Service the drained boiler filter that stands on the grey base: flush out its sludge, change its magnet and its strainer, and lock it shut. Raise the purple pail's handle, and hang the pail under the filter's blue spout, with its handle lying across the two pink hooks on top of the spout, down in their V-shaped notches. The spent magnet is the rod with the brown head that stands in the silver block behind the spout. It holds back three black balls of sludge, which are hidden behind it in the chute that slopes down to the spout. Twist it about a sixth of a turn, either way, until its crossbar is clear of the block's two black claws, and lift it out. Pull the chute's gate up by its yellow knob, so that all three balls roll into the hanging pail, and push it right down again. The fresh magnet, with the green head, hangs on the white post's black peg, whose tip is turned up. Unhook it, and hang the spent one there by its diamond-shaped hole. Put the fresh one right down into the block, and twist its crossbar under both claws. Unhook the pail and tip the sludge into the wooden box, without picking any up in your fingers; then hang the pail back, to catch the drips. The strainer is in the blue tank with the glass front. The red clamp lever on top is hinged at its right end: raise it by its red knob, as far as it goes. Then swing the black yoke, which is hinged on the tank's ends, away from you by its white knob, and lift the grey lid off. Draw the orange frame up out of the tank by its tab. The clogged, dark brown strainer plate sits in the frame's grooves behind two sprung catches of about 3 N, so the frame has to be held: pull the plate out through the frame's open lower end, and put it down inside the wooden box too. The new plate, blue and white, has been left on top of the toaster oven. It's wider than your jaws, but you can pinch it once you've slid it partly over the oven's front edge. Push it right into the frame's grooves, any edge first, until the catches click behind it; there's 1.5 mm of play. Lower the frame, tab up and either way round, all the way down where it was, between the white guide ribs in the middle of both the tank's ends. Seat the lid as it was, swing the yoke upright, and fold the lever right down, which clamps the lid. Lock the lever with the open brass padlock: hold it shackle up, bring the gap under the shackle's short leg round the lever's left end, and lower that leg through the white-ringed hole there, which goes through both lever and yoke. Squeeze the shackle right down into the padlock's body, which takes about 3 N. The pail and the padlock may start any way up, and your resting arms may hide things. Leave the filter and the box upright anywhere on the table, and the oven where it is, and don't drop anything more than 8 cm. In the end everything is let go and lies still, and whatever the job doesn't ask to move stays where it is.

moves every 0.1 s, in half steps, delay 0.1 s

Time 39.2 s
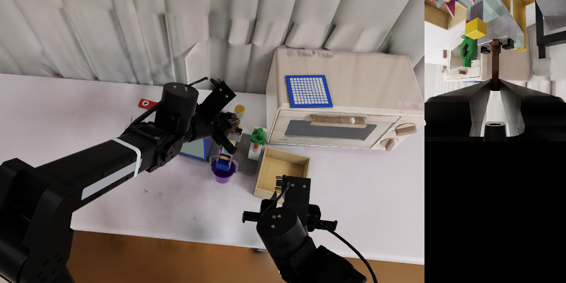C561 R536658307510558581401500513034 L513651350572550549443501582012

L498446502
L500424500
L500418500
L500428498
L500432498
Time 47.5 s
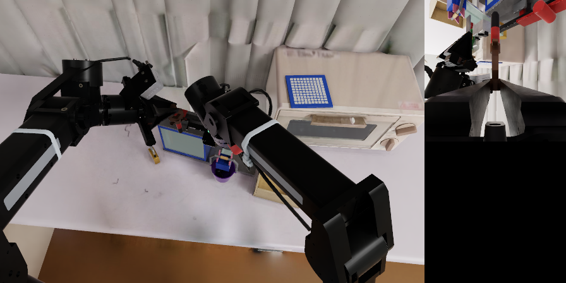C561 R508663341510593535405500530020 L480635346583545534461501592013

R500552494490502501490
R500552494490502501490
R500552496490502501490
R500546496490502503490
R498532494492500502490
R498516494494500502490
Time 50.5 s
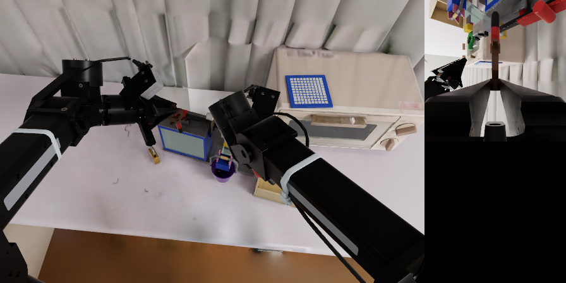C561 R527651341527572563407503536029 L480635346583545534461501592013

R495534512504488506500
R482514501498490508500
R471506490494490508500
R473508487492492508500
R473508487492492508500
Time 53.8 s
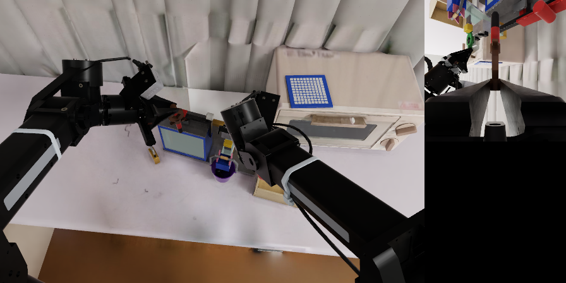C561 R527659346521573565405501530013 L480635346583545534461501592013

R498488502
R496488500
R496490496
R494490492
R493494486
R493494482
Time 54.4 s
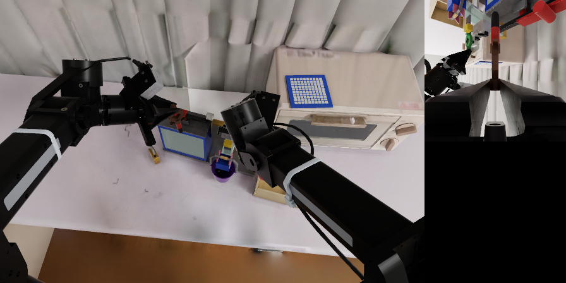C561 R527658345521573565404501529013 L480635346583545534461501592013

R492492468
R489490455
R503472438504492500490 L528494466504522502490
R514456427504482500490 L554490433506542502490
R524440419504474500490 L583490409508558500490
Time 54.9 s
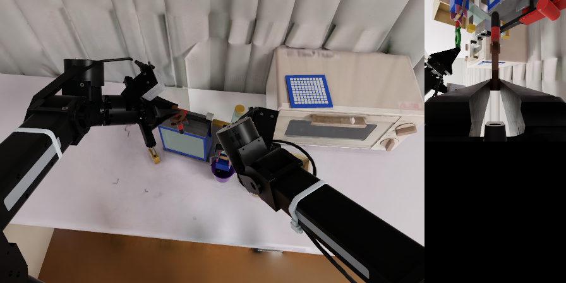C561 R526655332517573567403500524013 L485634342586545526472499596013

R521440413502468500490 L589492409508562498490
R521442411500468498490 L598498426510558495490
R521444413500468498490 L603504442510552493490
R518456427500474498490 L603526472506544496490
R513466443500478498490 L598542497502536500490
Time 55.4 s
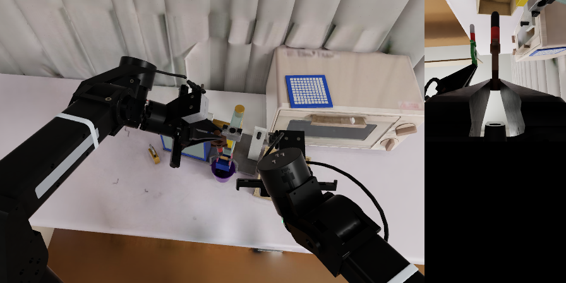C561 R532642312501572569400500501013 L508635328590542490515492599013

R506482470500488500490 L581570522496526506490
R501492488 L568584532495518512490
R500496500 L548592541493512516490
R500494502 L538592542493508518490
R500492502 L528568535495504514490
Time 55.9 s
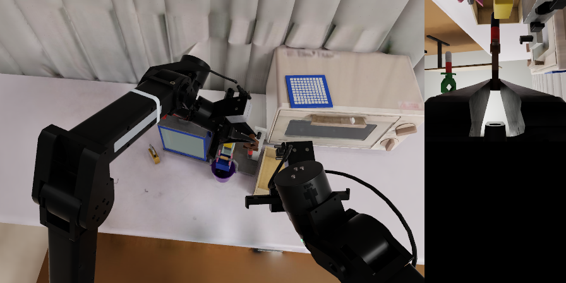C561 R533641308497573568400500496013 L523651336585547476529496596013

R498492502 L526546527497502510490
R498492502 L517518513
R498494502 L506510502
R498494502 L500506496
R498496502 L500506496
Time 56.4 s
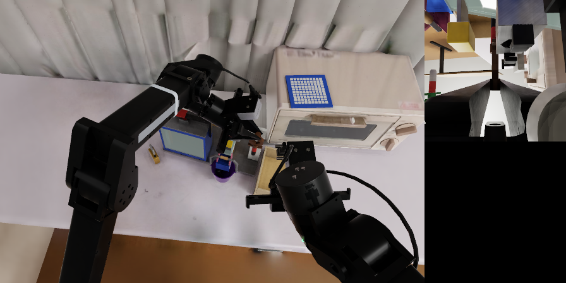C561 R533640308497573569400500496013 L527658341583550475530498595013

L500508496
L500508496
L500506496
L500504496
hold
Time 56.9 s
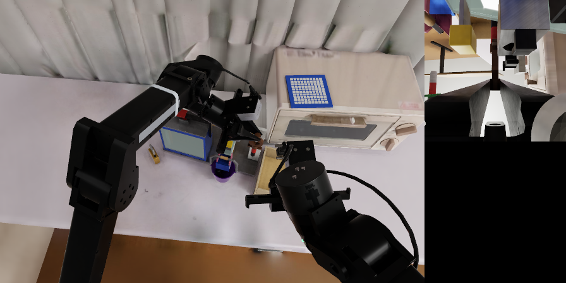C561 R532640308497572569400500496013 L527658340582551474530499595013

hold
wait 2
L502500502
L504500506
L504500508
L502500506
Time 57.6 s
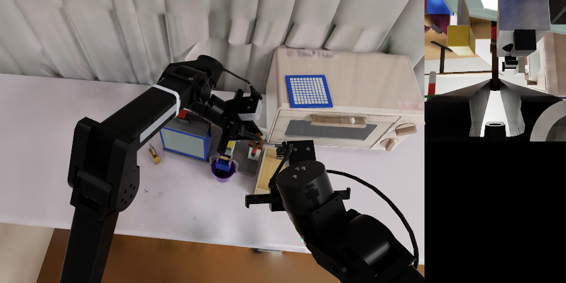C561 R532640308497572569400500496013 L528659341582551474530499595013

L502500504
L502500504
L502502504
L502502504
L502502504
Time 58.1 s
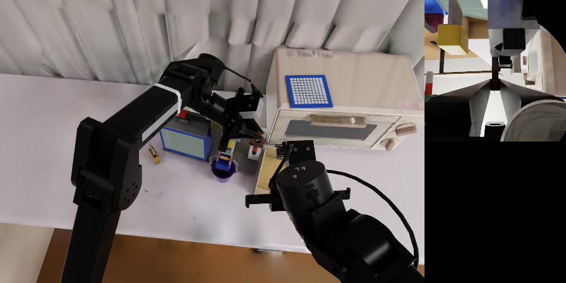C561 R532640308497572569400500496013 L528659342582551474530499595013

L502500504
L502500506
L502500506
L500502506
L500502506
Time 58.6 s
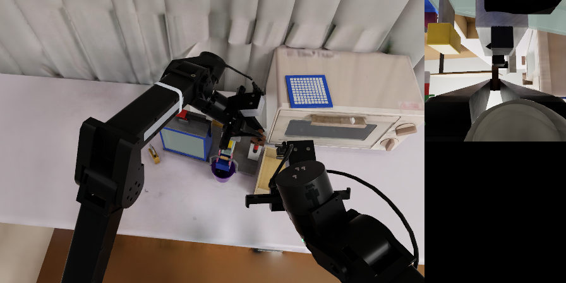C561 R532640308497572569400500496013 L529659343582551474530499595013

L500500508
L501500510
L499500510
L498500508
L496500506
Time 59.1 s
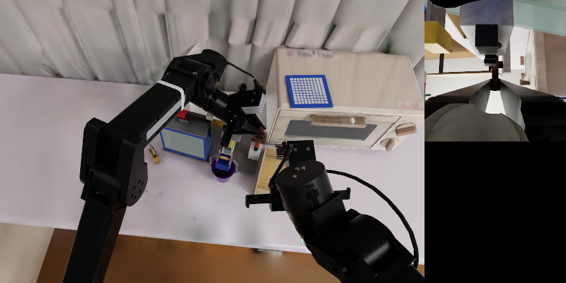C561 R532640308497572569400500496013 L529658345582551474530500595013

L496500504
L496502504
L498502502
L498500502
hold
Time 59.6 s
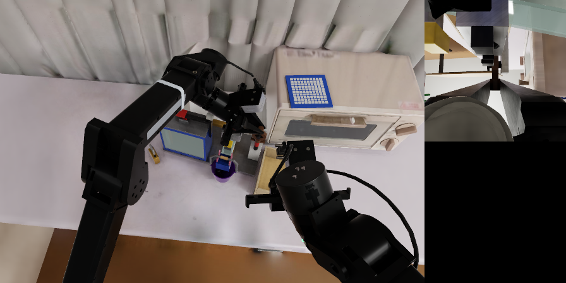C561 R532640308497572569400500496013 L529658345582551474530499595013

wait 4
L500506500498498498490
L502512500500496500490
L502508500
hold
L500500504502498502514
L500500504502498502514
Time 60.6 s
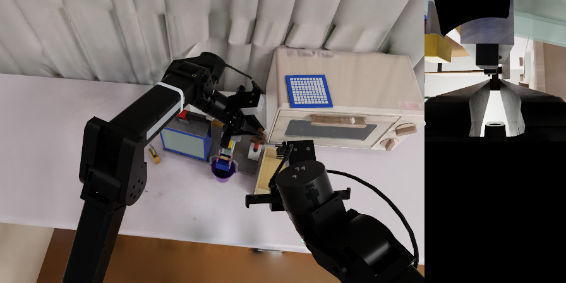C561 R532640308497572569400500496013 L529660345583550475529500596013

L500500504502498502512
hold
hold
hold
hold
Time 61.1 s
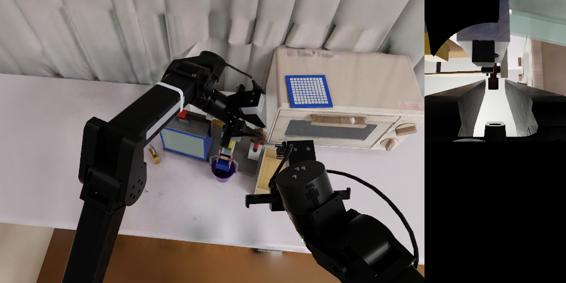C561 R532640308497572569400500496013 L529660346583551476528500596025

L478488505
L457474510
R482496531498488498490 L444454505498490508500
R465492564498474498490 L446440493499484512500
R451490587498462500490 L441424481501472520500
R445488591496458500490 L425422478501462524500
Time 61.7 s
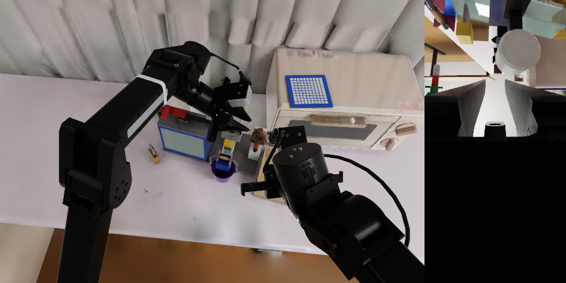C561 R529639316492573568401501488013 L519652345580557482521502598025

R441486593498456500490 L407434487507454520500
R441488591500456500490 L401448491513454513500
R443490591502456502490 L393476492508446508500
R443490591504456502490 L389492490506438504500
R448492581504460502490 L389508488502430500500
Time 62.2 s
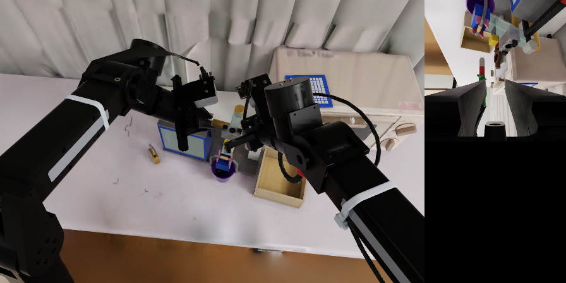C561 R516635341470573561410501456013 L493642339570569517478498598025

R454494569504464502490 L391514488500426498500
R472498536502476502490 L401518487496430498500
R486504509500488500490 L409518489494434496500
R494504496498494500490 L448508497498460496500
R496504496 L480496505502484496500
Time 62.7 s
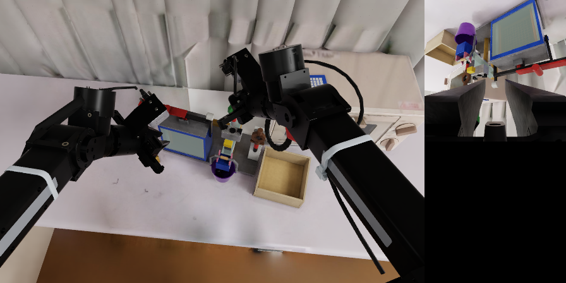C561 R510634350461571559417502444013 L471648334552572545433501575025

R496506496 L500488508504498496500
R496508498 L502490506
R496506498 L502490504
R498504498 L502490504
L504490504
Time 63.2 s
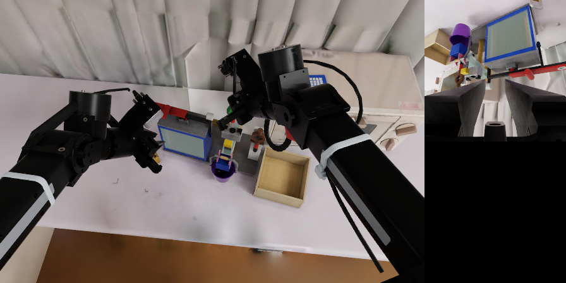C561 R510634350460572558418501442013 L470648335552572546432501574025

L504492504
L502494502
hold
hold
hold
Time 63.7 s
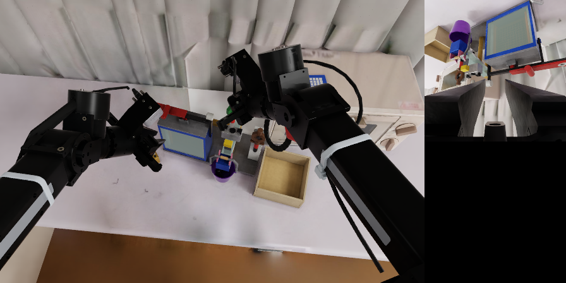C561 R510635350460572557418501442013 L471647335553571547433501574025

R504510502
R506520504500502502490
R504530504
R500530504
R498530502
R498532502
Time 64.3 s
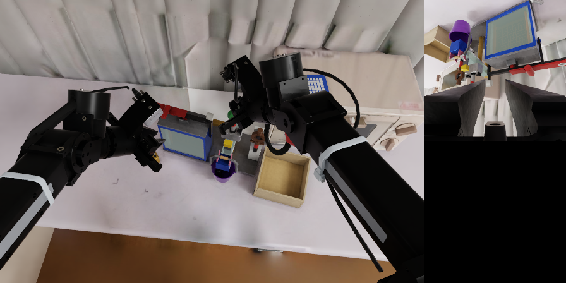C561 R511640350460571557418501442013 L471647335553571547433501574025

R498542502
R500548502
R500548502
R500538504
R500522504
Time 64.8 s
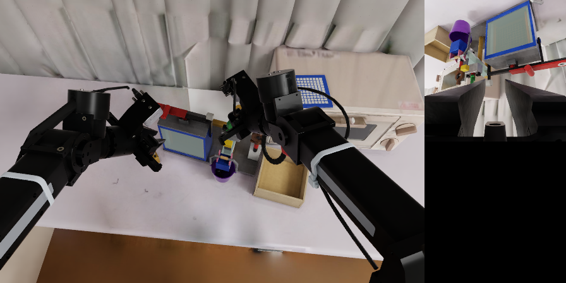C561 R511649350460572557418500442013 L471647335553571547433501574025

R500508502
R500504502500520500490
R502504502500538500490
R504502504500552500490
R506502504500556502490
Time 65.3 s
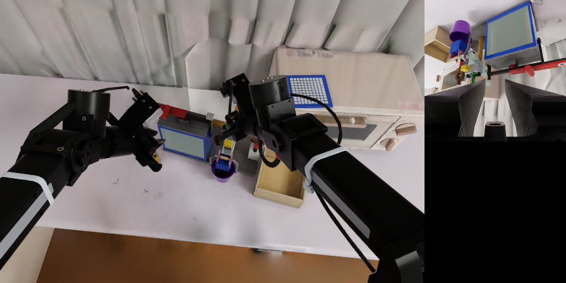C561 R510651350468572562412500453013 L471647335553571547433501574025

R506502504500556502490
R506502502502556500490
R506502502502556502490
R508502502500556502490
R506502502500556502490
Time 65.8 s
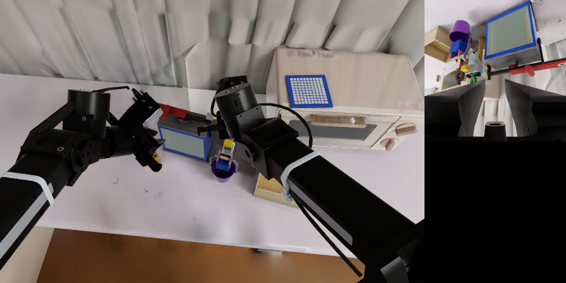C561 R511651350498572570400501496013 L471647335553571547433501574025

R508502500502556502490
R508502500502554502490
R508502500502552502490
R508502500502534500490
R506502500502516500490
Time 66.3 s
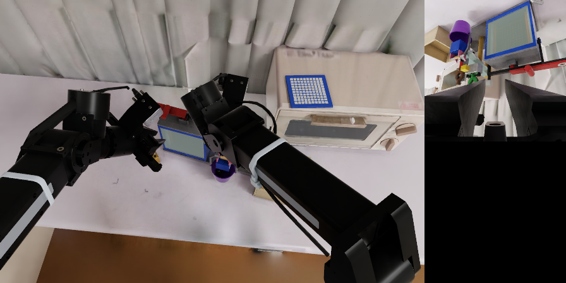C561 R511651350521572567404501529013 L471647335553571547433501574025

R506502500502506500490
R506502500
R506502500
R506502500
R504502500
R504502500
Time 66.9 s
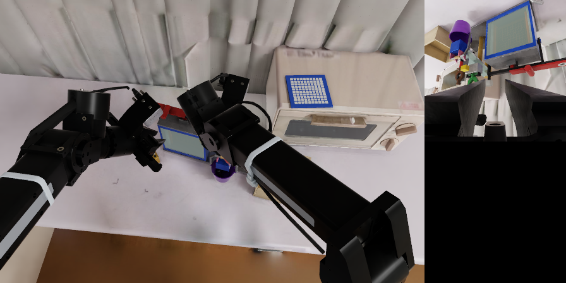C561 R511651350523571566406500533013 L471647335553571547433501574025

R504502500
R504502502
R504502502
R504502500
R504502500
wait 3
R502500500498502498516
R504500500498502498516
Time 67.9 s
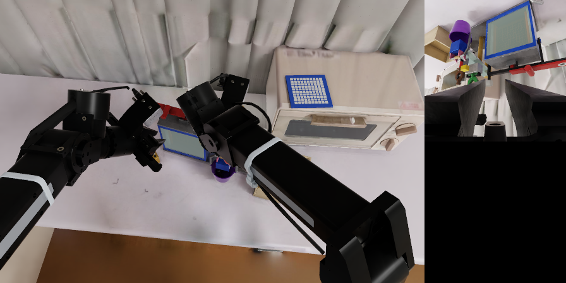C561 R511651351524571566406500534014 L471647335553571547433501574025

R502500498498500498513
R490494499
R488494499
R492494500
R496494502
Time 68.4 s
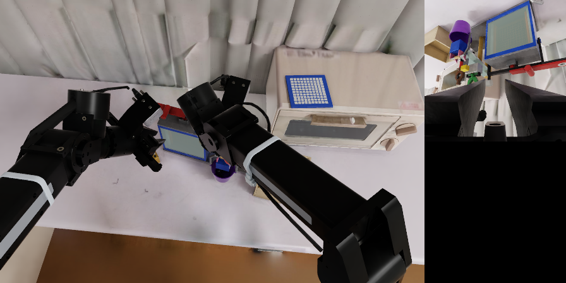C561 R512652350526571565406502535027 L471647335553571547433501574025

R491478482500500502493 L485506515514480493509
R484462465500500504493 L469510528525458485509
R483466455499510520495 L456510544535440478505
R490484459498524536500 L453502557539434476500
R494502456493536552500 L457496552537440478500
